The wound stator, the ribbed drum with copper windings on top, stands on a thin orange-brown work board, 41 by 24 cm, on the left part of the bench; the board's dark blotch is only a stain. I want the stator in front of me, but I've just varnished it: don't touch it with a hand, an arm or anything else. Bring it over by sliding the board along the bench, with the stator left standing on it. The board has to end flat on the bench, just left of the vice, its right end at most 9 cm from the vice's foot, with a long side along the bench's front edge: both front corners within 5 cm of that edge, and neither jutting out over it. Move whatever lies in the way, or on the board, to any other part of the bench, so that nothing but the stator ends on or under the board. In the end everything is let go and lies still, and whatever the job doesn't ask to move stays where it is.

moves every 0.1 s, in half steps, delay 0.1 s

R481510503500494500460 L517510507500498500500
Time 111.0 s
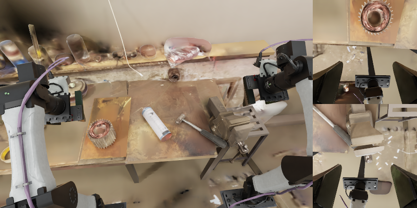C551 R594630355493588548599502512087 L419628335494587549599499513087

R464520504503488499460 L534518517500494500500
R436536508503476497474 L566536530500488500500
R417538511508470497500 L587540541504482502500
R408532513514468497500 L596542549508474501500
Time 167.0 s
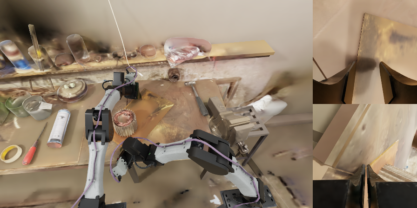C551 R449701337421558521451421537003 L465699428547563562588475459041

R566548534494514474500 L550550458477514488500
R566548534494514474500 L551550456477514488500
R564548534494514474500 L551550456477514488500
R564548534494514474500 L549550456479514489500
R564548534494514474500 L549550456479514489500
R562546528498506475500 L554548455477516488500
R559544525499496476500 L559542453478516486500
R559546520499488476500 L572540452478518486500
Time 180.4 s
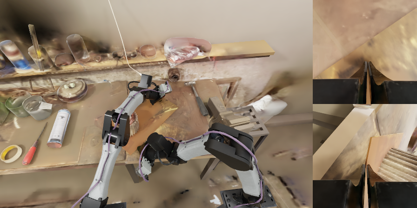C551 R471701338419557512446419523003 L503699418567563539528527408003

R525538478488498486500 L493558475483494510500
R525538478488498486500 L493558475483494510500
R525538478488498486500 L495530481484494506500
R526538479488498486500 L497504488486492503500
R525538478488498486500 L500472496488490497500
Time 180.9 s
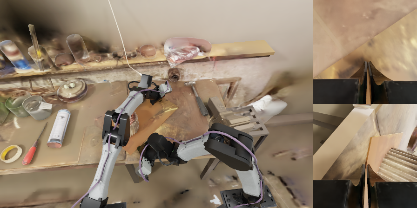C551 R471701338419557512447419523003 L503699418567563539529526408003

R525538478487498486500 L501440503490490493500
R525538478487498484500 L488428502489484485540
R525538478487498484500 L477418499490478478540
R525538478487498484500 L458438482482472475540
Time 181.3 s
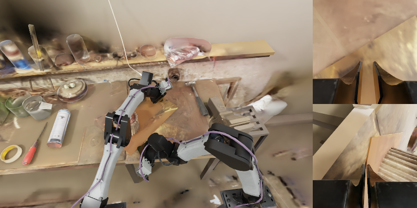C551 R471701338418557512447419523003 L504698417566565537534518408030

R525538478487498484500 L447420486485468468540
R525538478487498484500 L437418495486464466534
R525538478487498484500 L433416511491462466516
R525538478487498484500 L432408528495462465500
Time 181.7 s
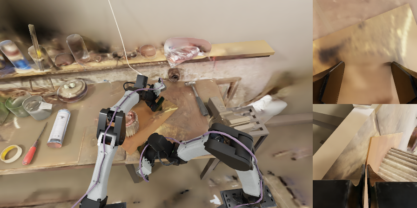C551 R471701338418557512447419523003 L497699410567565535549497413082

R525538478487498484500 L430410533494464467500
R525538478487498484500 L447414532500474474500
R525538478487498484500 L466418525508484482500
R525538478487498484500 L486420518514492488500
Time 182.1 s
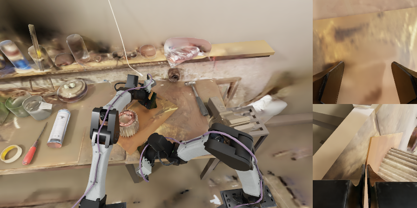C551 R471701338418557512447419523003 L488698412568562540561483423082

R525538478487498484500 L496422516517496492500
R525538478487498484500 L496422514517498492500
R525538478487498484500 L496422514517498492500
R525538478487498484500 L496424516518500494500
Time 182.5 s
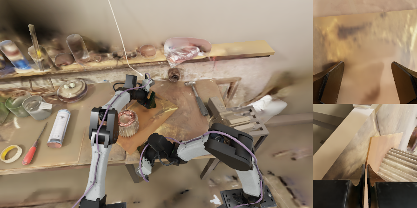C551 R471701338418557512447419523003 L488697412568561541563481424082

R525538478487498484500 L497430518518500494500
R525538478487498484500 L495446517514500497500
R525538478487498486500 L493472512510498498500
R525538478487498484500 L493496506
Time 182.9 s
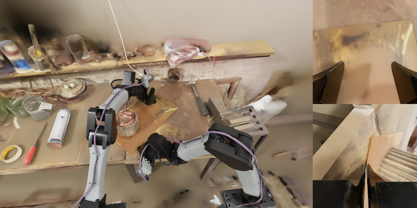C551 R471701338418557512447419523003 L488688414570556545562485423082

R525538478487498484500 L497506503
R525538478487498484500 L499510497
R525538478487498484500 L502510496
R525538478487498484500 L502510496
R525538478488498486500 L502508496
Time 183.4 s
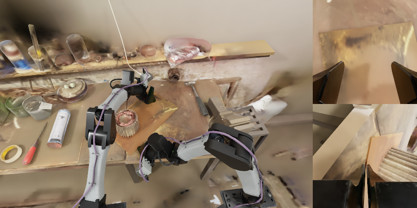C551 R471701338418557512447419523003 L487687415570555546563486423082

R525538478487498484500 L501506498
R525538478487498484500
R525538478487498484500
R525538478487498484500 L482514507501504498500
R525538478487498484500 L461524516504506495500
R525538478487498484500 L442534525505508493500
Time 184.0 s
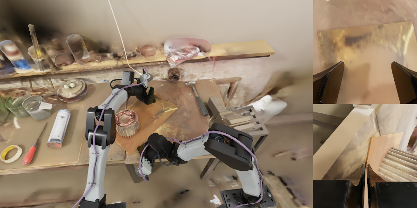C551 R471701338418557512447419523003 L487687414570555546562485423082

R525538478487498484500 L431544534508510492500
R525538478487498484500 L435556540508512492500
R525538478489498485500 L449564539505514493500
R525538478487498484500 L473570523502514496500
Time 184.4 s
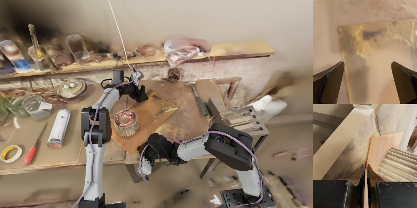C551 R471701338418557512447419523003 L475687420573549549561486422082

R525538478487498484500 L493570506497512497500
R525538478487498484500 L505572489492512499500
R525538478487498484500 L509572489492510499500
R525538478489498485500 L506582485488506502500
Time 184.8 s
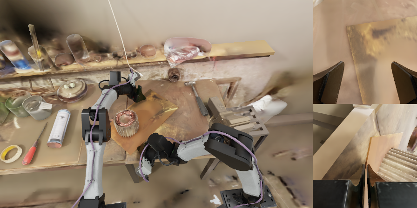C551 R471701338418557512447419523003 L472690423575546548559487420082

R525538478487498484500 L504588484484504502500
R525538478487498484500 L502594479481504503500
R525538478487498484500 L501602477477502503500
R525538478487498484500 L501594477480502502500
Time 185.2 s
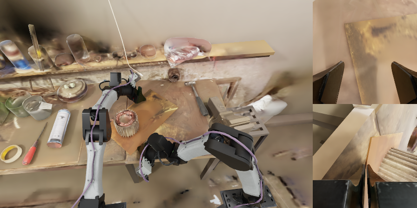C551 R471701338418557512447419523003 L473693422575547547558486420082

R525538478487498484500 L500586478481502503500
R525538478487498484500 L500578478481502503500
R525538478487498484500 L501574481484502502500
R525538478487498484500 L501572481484502502500
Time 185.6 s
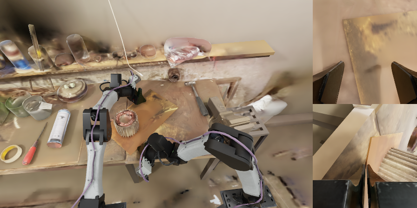C551 R471701338418557512447419523003 L472695422575547546558485420082

R525538478487498484500 L501572481484502502500
R525538478487498484500 L501568481486502503500
R525538478487498484500 L503552484488502502500
R525538478487498484500 L500546485488502503500
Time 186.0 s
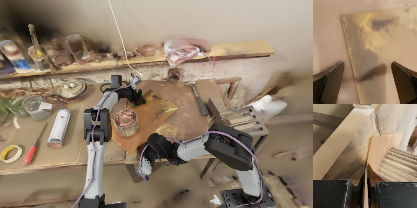C551 R471701338418557512447419523003 L473698422576548545558484420082

R525538478489498485500 L500544485486500503500
R525538478487498484500 L499542487486498503500
R525538478487498484500 L497542486486496503500
R525538478489498485500 L495542485484496502500
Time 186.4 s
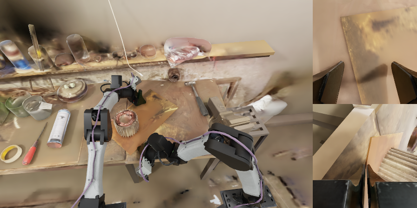C551 R471701338418557512447419523003 L473698422576547544556485419082

R525538478487498484500 L495542485484496502500
R523534486490500487500 L509546469477500499500
R521530491492502488500 L522552453469504496500
R519526497494504489500 L536546446472506495500
R517522505496504490500 L552540439473508493500
R515518511497506492500 L567532433472514488500
R515514517499508493500 L580522428471518486500
R513512514499508493500 L583522427469520485500
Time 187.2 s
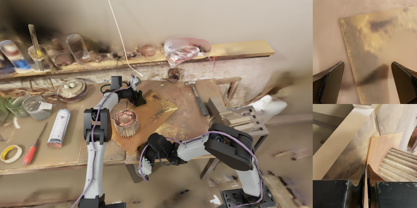C551 R471701338418557512447419523003 L474698421578545544554487417083

R515514515497506492500 L580524429471520488500
R516514513497508492500 L574524433471522488500
R518514514497508492500 L582524430474526485500
R519514512497508492500 L591524428474528485500
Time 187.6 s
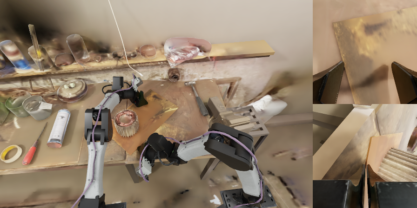C551 R471701338418557512447419523003 L476698420580543542551487415083

R521514513497508492500 L601524425475530483500
R521514511497508492500 L613524424470526489500
R523516512497508492500 L624524422466522494500
R524516510495508491500 L631526421459514504500
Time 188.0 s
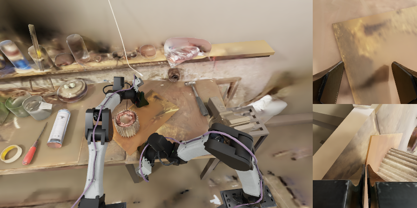C551 R471701338418557512447419523003 L479698420581543539549487413083

R526516511495508491500 L631526421453506513500
R525516508495508491500 L630526418450500516500
R527516507495508491500 L626528417448494515500
R527516507495508491500 L617528417448490511500
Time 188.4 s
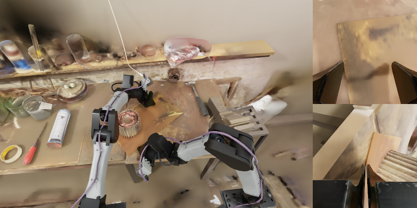C551 R471701337418557512447419524003 L489699419576552540552488416084

R529516508497508492500 L609528418449488509500
R529518508497508492500 L605530416450488505500
R529518508495510491500 L604530414451488503500
R530518506495510491500 L604530409455494498500
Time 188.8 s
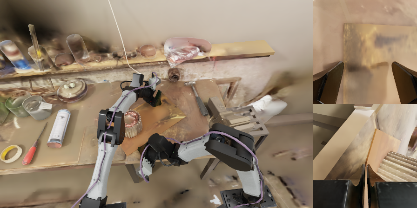C551 R472701337418556512447419524003 L496699418567560544562487423084

R530518506495510491500 L606530404456500497500
R532518507496508490500 L607530400457504495500
R532518507496508490500 L610530394457508493500
R533518505496508490500 L614530390457512493500
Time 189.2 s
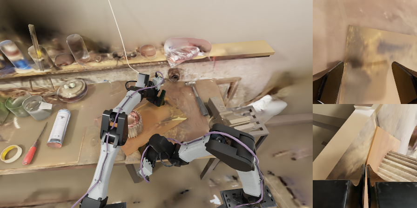C551 R473701336418556512448418525003 L500699418561563547568488428084

R532518502496508490500 L616530384458516491500
R532518502496508490500 L613530381459520489500
R533520505496510490500 L613530376459524489500
R531518504496510490500 L606530378459524489500
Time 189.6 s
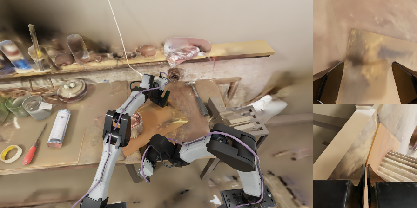C551 R473701336418556512448419526003 L506699416560564547569488428084

R530520506496508490500 L601530378459526489500
R530520506496508490500 L594530381459524489500
R527520507496508490500 L586530384459522489500
R527520507496508490500 L583530385459522489500
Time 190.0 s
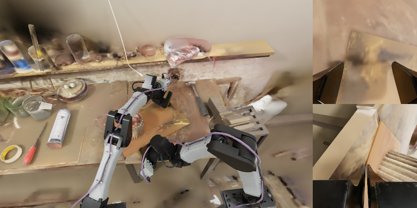C551 R474701336418556513448419526003 L509699415561564546568488427084

R527520507496508490500 L582530387459522489500
R527520507496508490500 L582530387459522489500
R527520507496508490500 L582530387459522489500
R527520507496508490500 L582530387459522489500
R527520507496508490500 L582530387459522489500
R525508517499510493500 L594516390463522489500
R522498525502514496500 L606502393468522489500
R523498523502514496500 L621502384466520488500
R525500517502512496500 L633504376463520489500
